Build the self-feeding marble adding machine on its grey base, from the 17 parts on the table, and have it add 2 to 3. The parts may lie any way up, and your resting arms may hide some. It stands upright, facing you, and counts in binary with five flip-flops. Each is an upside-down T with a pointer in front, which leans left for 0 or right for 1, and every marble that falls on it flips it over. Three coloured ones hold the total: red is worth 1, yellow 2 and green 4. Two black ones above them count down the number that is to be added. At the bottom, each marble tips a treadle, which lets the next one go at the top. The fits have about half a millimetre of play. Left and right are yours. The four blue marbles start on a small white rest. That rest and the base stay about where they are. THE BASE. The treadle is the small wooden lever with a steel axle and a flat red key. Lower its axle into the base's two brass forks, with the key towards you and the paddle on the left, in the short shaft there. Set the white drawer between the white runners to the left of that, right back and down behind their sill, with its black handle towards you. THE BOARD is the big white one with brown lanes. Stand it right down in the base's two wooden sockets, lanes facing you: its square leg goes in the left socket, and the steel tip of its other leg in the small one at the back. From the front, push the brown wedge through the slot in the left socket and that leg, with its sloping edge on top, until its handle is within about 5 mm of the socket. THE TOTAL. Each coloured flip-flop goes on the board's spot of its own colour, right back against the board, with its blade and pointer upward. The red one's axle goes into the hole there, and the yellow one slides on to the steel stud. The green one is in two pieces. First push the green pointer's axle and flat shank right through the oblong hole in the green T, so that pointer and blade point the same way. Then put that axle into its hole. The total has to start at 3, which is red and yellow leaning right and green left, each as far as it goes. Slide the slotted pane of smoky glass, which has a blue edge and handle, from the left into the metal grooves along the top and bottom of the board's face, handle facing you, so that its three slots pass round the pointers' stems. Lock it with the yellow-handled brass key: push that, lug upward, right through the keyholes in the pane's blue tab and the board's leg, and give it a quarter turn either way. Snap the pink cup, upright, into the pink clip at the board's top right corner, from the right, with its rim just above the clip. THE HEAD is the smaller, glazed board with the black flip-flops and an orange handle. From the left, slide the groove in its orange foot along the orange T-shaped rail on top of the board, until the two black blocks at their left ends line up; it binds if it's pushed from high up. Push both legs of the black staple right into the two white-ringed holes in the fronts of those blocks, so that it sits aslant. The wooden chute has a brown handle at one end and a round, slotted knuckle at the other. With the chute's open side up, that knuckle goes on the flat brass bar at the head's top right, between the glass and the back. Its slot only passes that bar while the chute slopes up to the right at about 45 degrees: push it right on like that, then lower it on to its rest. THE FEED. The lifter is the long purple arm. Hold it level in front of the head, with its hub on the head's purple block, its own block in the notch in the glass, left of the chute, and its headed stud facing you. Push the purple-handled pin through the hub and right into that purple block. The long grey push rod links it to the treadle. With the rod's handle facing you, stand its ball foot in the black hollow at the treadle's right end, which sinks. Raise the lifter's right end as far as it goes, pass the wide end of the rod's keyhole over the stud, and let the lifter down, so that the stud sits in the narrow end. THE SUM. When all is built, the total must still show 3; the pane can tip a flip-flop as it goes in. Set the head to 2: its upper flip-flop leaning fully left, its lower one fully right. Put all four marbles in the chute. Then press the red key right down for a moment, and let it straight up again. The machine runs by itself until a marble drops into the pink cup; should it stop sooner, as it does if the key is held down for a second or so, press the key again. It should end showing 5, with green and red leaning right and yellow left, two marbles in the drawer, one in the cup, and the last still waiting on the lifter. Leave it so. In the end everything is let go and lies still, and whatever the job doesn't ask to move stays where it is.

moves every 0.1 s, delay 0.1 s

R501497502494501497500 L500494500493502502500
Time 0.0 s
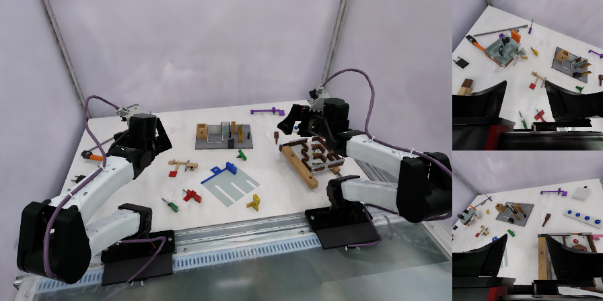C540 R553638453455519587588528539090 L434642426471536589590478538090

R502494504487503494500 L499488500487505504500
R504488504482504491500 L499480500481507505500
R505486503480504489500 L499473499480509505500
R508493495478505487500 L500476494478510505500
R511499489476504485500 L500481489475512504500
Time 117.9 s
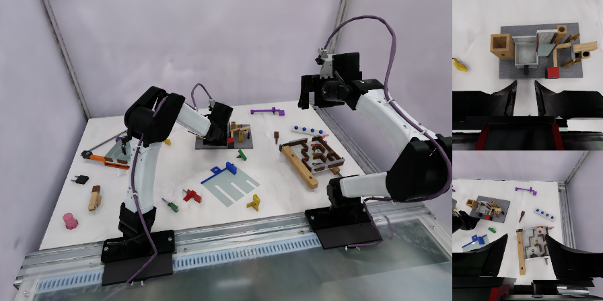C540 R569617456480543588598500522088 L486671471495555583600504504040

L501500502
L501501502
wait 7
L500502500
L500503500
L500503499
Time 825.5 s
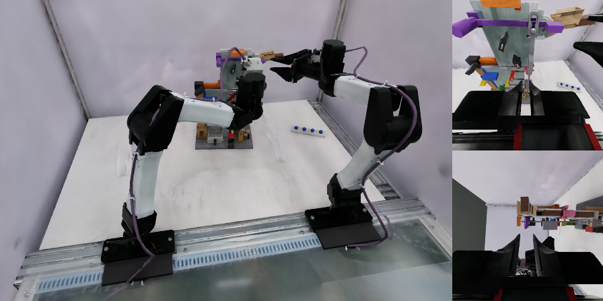C540 R539591477430504572511599505028 L513612467497501600599490504000

R515509490507503479500 L482465493503501476500
R517515491506504477500 L493468503503502475500
R520519490506504474500 L502487515500502479500
R521518487507504472500 L508493523498502481500
R521516485508503471500 L510492524499502482500
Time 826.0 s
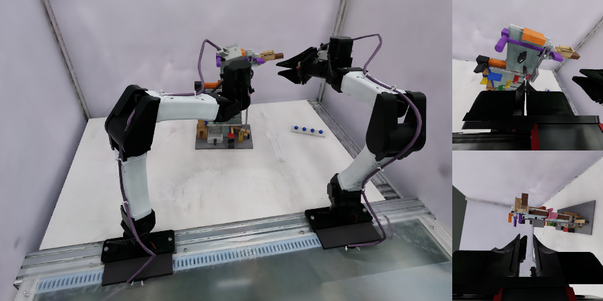C540 R544595474434514574532594511028 L508602466496499600594467504000

R520517485508503471500 L511497523498503484500
R522518485507503471500 L509501519498503487500
R522519486506503471500 L507497517498503488500
R521519485506502470500 L506495518499502489500
R518518484507501470500 L505496519499502491500
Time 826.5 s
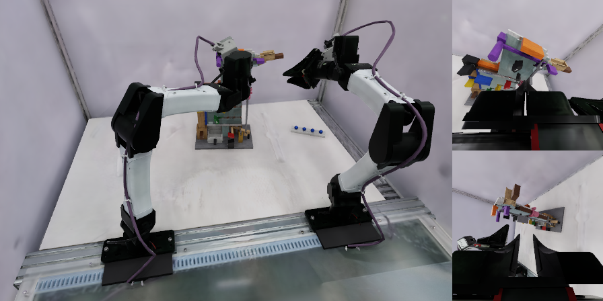C540 R550600469443526578559579517028 L510599472496500600588452503000

R518526483505500470500 L504500522499502493500
R518533482503500470500 L503503524499502496500
R519533482503500470500 L502500523500501497500
R520534483503500470500 L501497520501501497500
R522531484503501470500 L501496514501501497500
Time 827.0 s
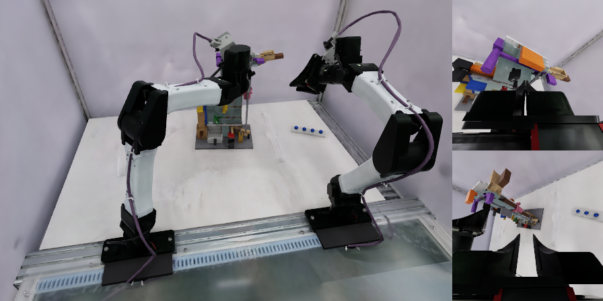C540 R556607463455537581583552521028 L510597479496500600585447503000

R523528486504501470500 L502497509501501497500
R522525486504501472500 L502499507
R521524488503501474500 L502501506
R518522490502501477500 L503501506
R516518492502501480500 L503501506
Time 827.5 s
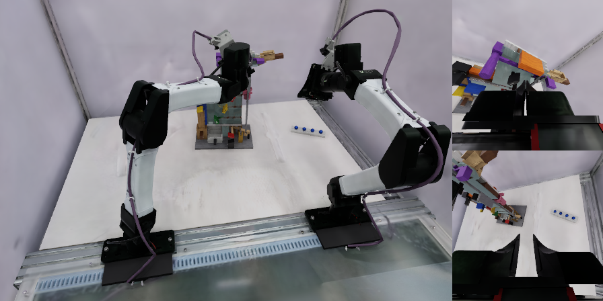C540 R563612459468542585594525523028 L510596480496500600584447503000

R514517493502501482500 L502501505
R514514494502501484500 L501501504
R511512494502501486500
R511510495502501487500 L500498500
R510510495502501487500 L500498500
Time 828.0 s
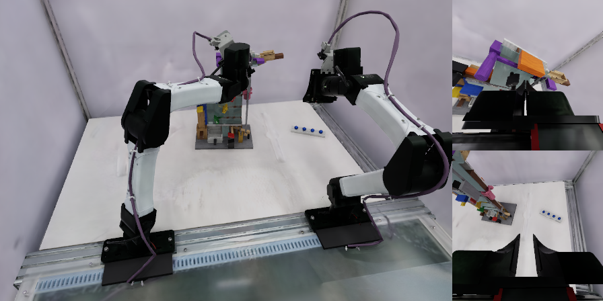C540 R566614457476542587597509522028 L510597482497500600584445502000

R509509497501501489500
R506509498500500492500
R504509498499500495500
R502509498499500496500
R501509498499500497500
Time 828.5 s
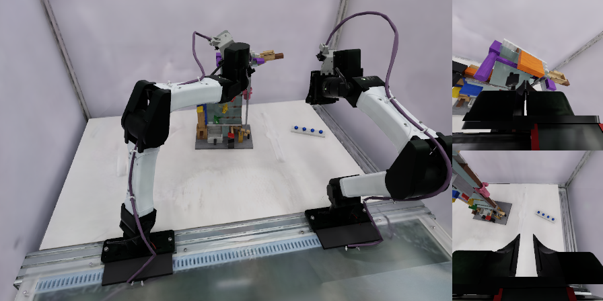C540 R568615457479542589598502522028 L510597482497500600584445502000

R501509498499500497500
R500507499
R500503500
hold
hold
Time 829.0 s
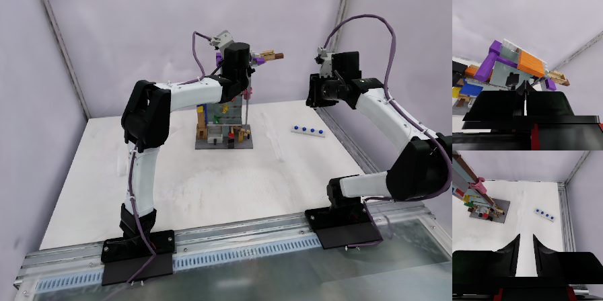C540 R568617456481543588598499522028 L510597482497500600584445502000

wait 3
L493495498502500499500
L488490496503501498500
L485491496503501498500
L484493495
L488491493
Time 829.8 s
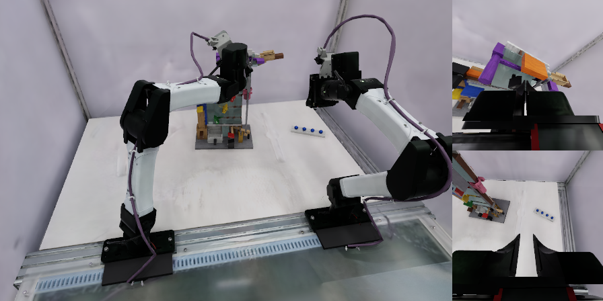C540 R568617456481543588598499522028 L508597483497499600583445502000

L490491492502501499500
L490494493501501500500
L491496493
L490498494
L489499494500500501500
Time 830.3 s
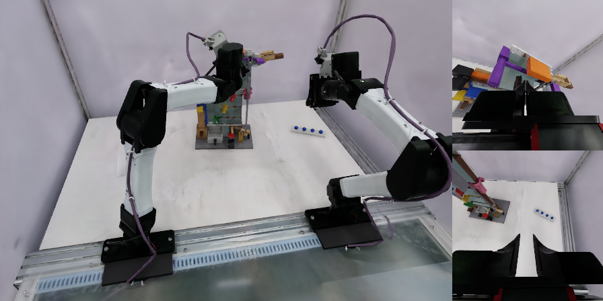C540 R568617456481543588598499522028 L506597483497499600583445502000

L491498494
L492495493
L493494493
L493494493
L493494493
L493494493
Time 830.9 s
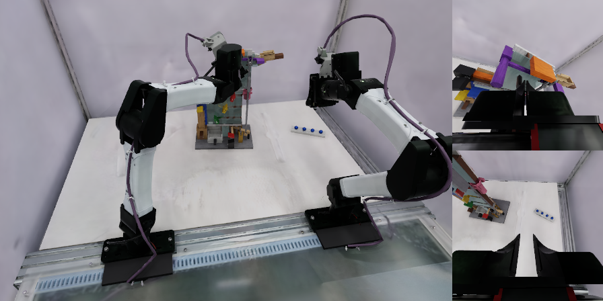C540 R568617456481543588598499522028 L505598483497500600584445502000

L493494494
L495495496
L498499499
L500503500
L501504501
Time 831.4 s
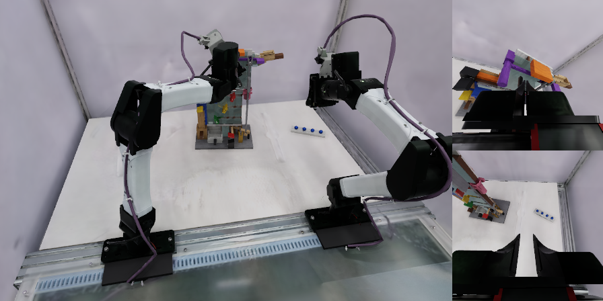C540 R568617456481543588598499522028 L503595481497499600583444501000

L501504501
L501504501
L501504501
L501504501
L501504500
L501504500
L501503500
L501503501
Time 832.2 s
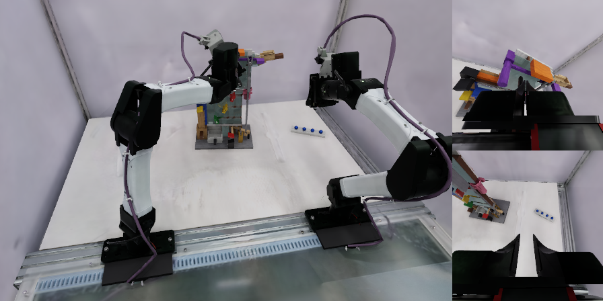C540 R568617456481543588598499522028 L503595481497498600583445501000

L501503501
L501503501
L501503500
L501503500
L501503501
L501503501
L501503501
L509507501498500501500
L517511502497499502500
L514505493498499501500
L507495483501499499500
L502487479503500498500
L497483480504499497500
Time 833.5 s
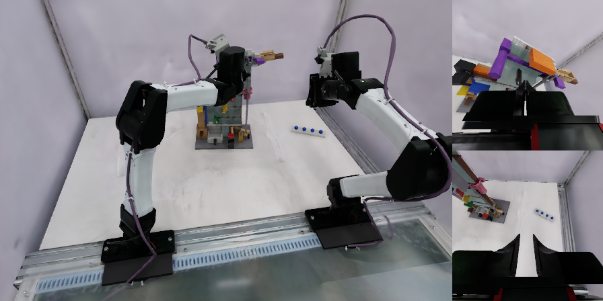C540 R568617456481543588598499522028 L507602480497503600586449504000

L496476482505499495500
L496473486506499494500
L498475486505500494500
L499478486505501495500
L500480486504501495500
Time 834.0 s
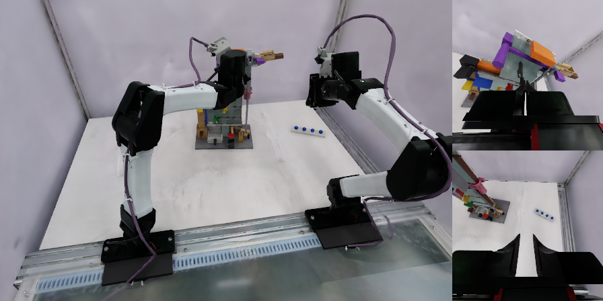C540 R568617456481543588598499522028 L507601477497503600586449504000

L499480487504501495500
L499478490505500495500
L497478492505500495500
L497479493504500495500
L498479493504500495500
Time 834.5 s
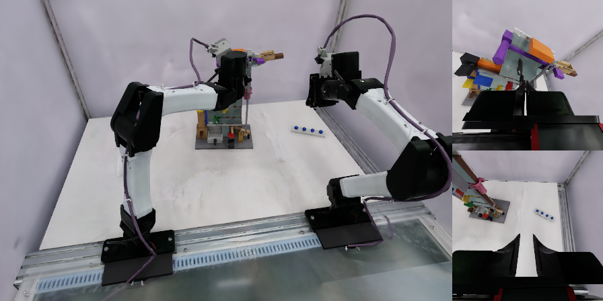C540 R568617456481543588598499522028 L507602475497503600586449504000

L498479493505500495500
L498480493504500495500
L498485495503500496500
L499493498502500497500
hold
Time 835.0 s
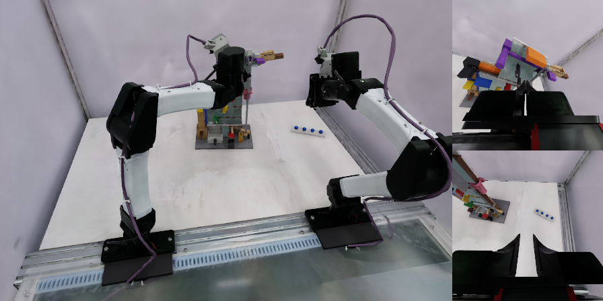C540 R568617456481543588598499522028 L506595473497499600584446502000

L502504502
L502505502
L502505502
L502505502
L502505502
L502505502
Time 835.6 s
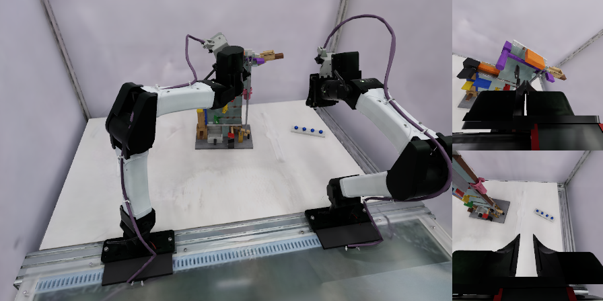C540 R568617456481543588598499522028 L506595473497498600583445502000

L501505502
L501505501
L501505501
L501505502
L501505501
L501504501
L500502500
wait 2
